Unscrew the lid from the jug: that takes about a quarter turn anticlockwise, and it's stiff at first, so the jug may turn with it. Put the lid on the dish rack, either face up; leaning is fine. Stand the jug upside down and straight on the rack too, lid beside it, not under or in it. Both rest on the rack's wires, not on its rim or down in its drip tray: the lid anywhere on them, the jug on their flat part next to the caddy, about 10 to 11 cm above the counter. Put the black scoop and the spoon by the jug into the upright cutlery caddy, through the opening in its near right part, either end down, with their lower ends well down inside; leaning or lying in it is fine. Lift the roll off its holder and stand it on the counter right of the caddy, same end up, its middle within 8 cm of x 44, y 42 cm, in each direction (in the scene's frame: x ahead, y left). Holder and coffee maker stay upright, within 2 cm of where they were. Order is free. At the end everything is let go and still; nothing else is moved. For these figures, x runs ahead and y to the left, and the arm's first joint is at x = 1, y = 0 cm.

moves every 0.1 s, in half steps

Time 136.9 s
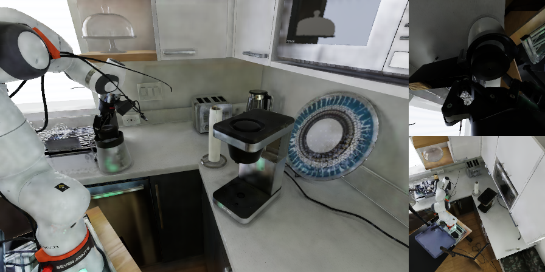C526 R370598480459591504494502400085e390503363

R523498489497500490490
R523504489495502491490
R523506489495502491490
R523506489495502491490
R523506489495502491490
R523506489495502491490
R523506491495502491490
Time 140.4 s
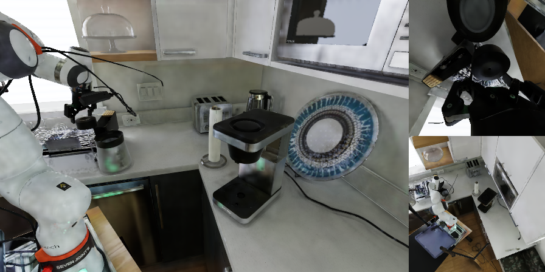C526 R344588486468593516455500411085e384504360

R430510545503522504490
R429512551503520504490
R428514561503522504490
R419518570503524504490
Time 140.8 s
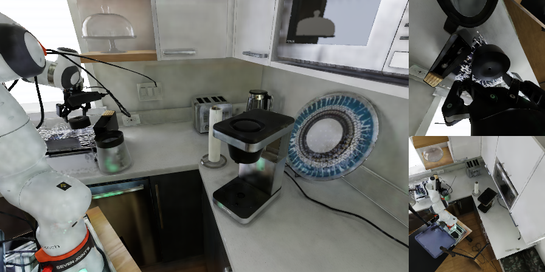C526 R335589491472594520444501417085e385504365

R430518561501518506490
R431522569501514508490
R435526578501512508490
R428530589501512508490
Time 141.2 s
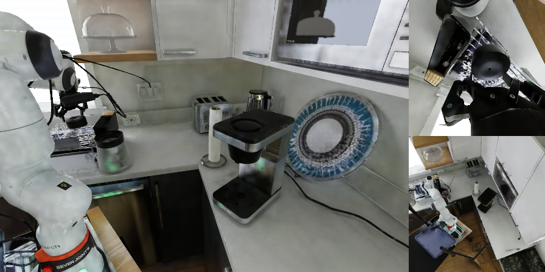C526 R327591499475594523437503422085e388506375

R436526574501508510490
R435530578500506512490
R435532582499506510490
R430534591501508508490
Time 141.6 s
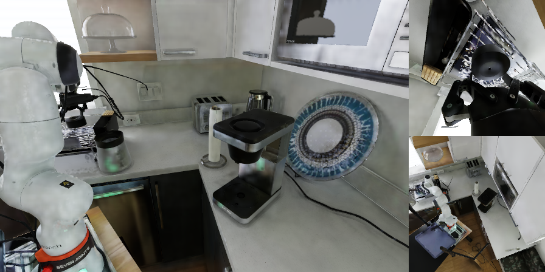C526 R321594508475594524434502425085e391510388

R438530576501506508490
R437534578501506508490
R437536582501506508490
R432538591501506506490
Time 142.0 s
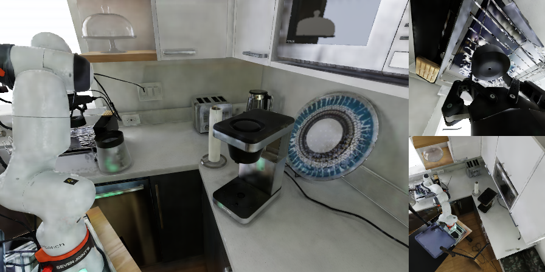C526 R315597516475593526431502427085e391515398

R442534573499504506490
R440538575499504506490
R441538577497506505490
R435540584498506502490
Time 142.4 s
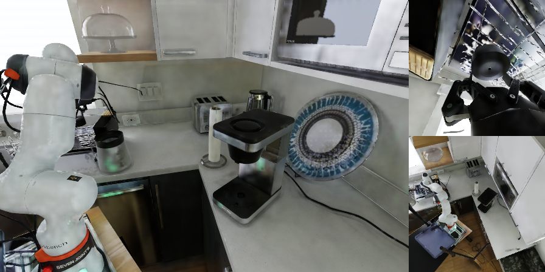C526 R308601528475593528428501430085e388524409

R443536569
R442542571498504502490
R442544575498506502490
R441544577498506502490
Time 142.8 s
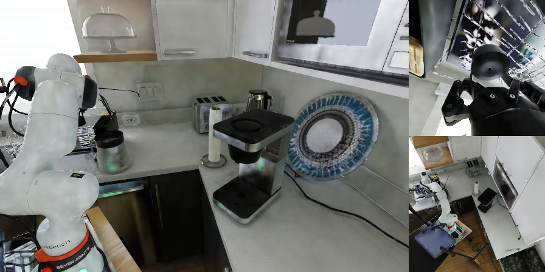C526 R302605537476593528426501432085e382533417

R447540564
R455550549
R465554537498502502490
R474556528
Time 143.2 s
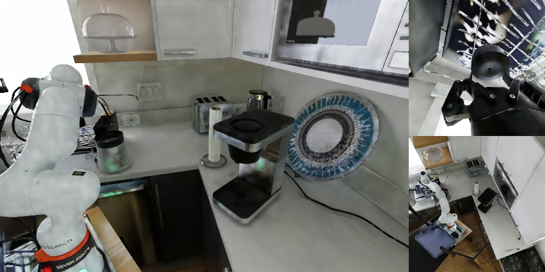C526 R298610543476593528425500434085e377542422

R479548519
R480542513
R481536509
R483534507
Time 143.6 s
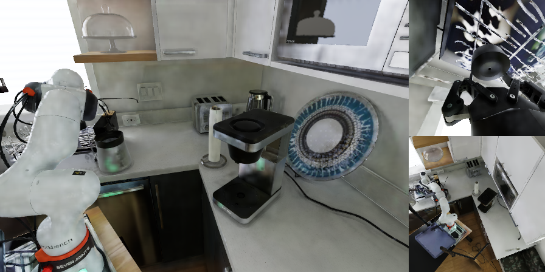C526 R298614545476593527425500434085e376546424

R482534505
R484536504
R483536507
R483532507
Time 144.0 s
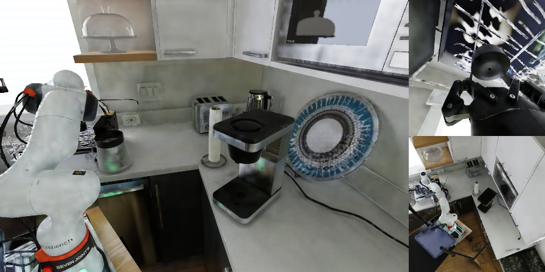C526 R298617544476594526425499434085e376547425

R481526507
R481520507
R481518507
R481516507
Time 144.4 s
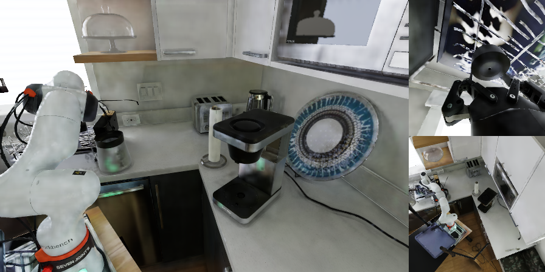C526 R298618544476594526425499434085e376547425

R483516507
R485516506
R490512503
R495506505
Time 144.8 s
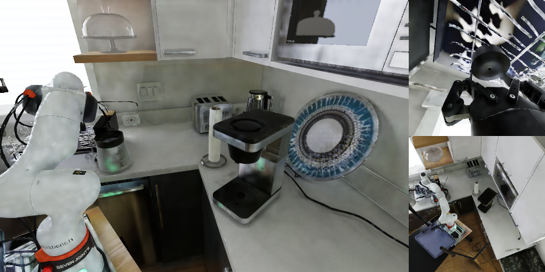C526 R296620545476593527425500434085e375548425

R497504505
R497502505
R494504503
R494504503
R494504503
R496504503
R496504503
R496504503
R496504503
R496504503
R496502503502500500514
R496502503
